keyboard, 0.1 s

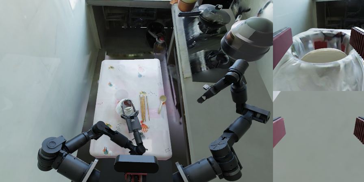R 446 965 547, 2 97 25, 79 -17 59, 86. L -73 1180 595, -30 7 95, 95 7 30, 77. Camera 1370, 0 85 53, 100 0 0

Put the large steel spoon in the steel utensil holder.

L> d2 r10 s5 k1 l1
